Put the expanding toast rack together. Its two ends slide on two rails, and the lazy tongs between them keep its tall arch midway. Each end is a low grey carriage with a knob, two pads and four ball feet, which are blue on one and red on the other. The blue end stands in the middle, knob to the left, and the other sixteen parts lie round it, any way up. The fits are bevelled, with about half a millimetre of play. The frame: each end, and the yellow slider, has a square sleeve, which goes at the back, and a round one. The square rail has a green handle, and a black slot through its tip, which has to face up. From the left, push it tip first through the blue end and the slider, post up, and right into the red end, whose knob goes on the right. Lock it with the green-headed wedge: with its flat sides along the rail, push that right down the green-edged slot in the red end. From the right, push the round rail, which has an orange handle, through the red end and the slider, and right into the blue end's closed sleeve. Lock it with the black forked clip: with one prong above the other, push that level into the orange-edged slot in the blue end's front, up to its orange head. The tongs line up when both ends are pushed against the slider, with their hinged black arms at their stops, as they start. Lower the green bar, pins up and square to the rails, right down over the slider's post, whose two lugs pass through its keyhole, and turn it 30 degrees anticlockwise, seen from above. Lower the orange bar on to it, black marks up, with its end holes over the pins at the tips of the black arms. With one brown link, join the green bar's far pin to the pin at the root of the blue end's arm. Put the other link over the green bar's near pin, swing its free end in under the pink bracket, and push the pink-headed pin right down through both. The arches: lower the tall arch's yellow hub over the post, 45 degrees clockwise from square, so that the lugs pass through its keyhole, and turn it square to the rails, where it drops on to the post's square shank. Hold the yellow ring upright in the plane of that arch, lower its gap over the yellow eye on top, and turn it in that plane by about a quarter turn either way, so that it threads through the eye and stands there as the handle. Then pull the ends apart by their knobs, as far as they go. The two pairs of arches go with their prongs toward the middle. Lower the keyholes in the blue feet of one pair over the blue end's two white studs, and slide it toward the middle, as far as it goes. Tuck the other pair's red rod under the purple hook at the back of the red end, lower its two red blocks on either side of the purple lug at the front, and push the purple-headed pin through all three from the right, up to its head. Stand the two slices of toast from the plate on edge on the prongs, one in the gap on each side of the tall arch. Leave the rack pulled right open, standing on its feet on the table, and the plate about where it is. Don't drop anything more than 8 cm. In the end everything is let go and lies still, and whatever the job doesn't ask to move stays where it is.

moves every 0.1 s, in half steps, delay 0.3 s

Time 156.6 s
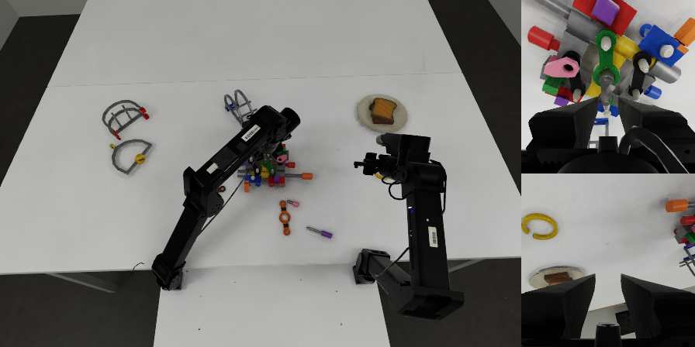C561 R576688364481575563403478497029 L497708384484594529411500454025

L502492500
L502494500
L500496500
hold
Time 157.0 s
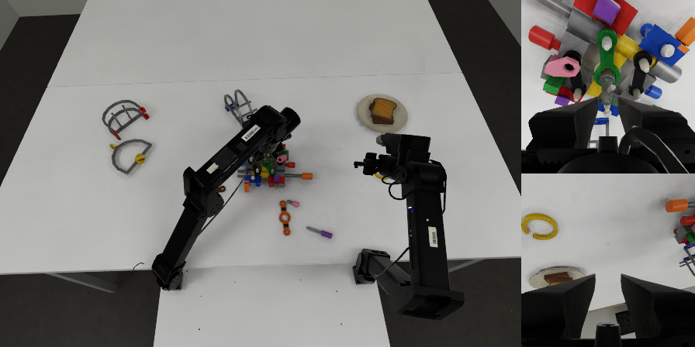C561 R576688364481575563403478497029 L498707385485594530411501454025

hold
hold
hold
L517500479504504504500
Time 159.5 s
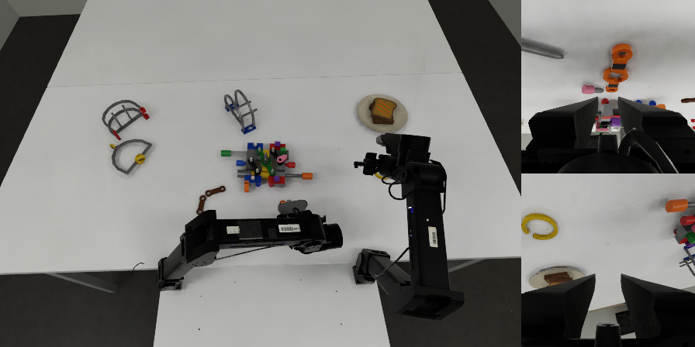C561 R576688364481575563403478497029 L518717331487570570401498484025

L495504486506504498500
L495506482506504500500
L495506484506504500500
L495504488
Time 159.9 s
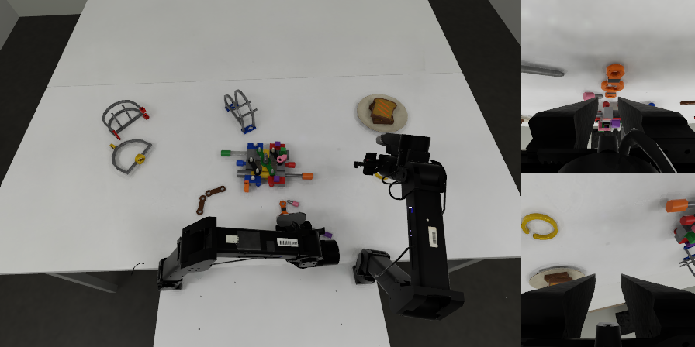C561 R576688364481575563403478497029 L517718328490568573401499488025

L495504488504502500500
L495504486506504500500
L495504488
L496500494
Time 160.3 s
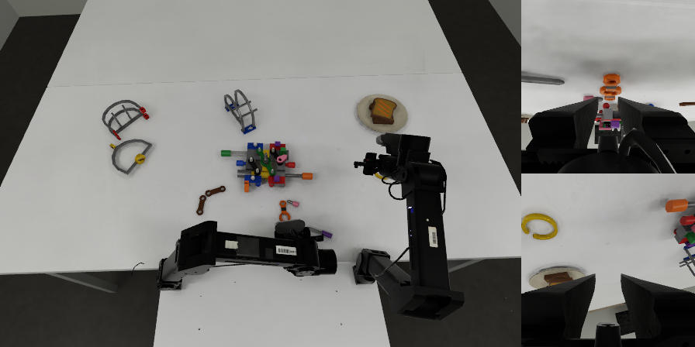C561 R576688364481575563403478497029 L517719325493565575400500490025

L496498500
L496498502
L496500502
L496500502
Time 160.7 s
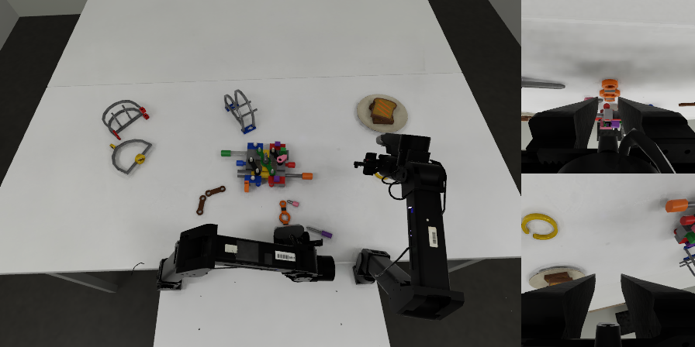C561 R576688364481575563403478497029 L517720323494564576400500491025

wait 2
L495510512
L495518522
L499520524
L503516520
L503514516
L503512514
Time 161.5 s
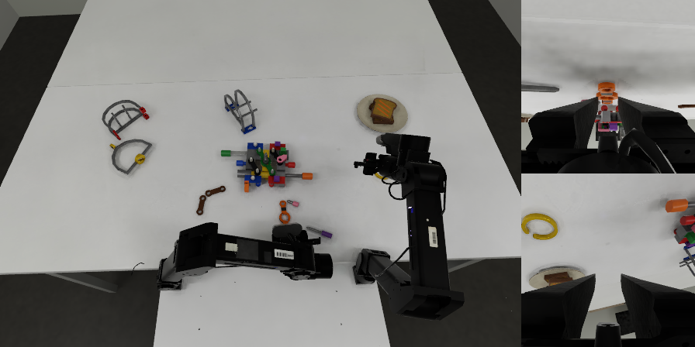C561 R576688364481575563403478497029 L515723327492564576401500490025

L504508508
L504504504
L502502500500502500475
L502502500500502500475
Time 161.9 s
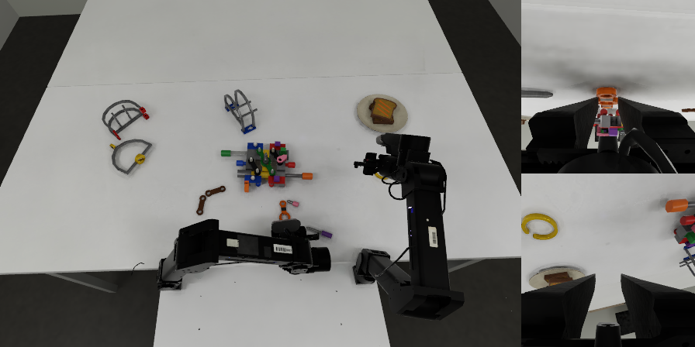C561 R576688364481575563403478497029 L515724329493564576400501490025

L502502500500502500485
L502502500500502500485
L502502500500500500485
L502482500
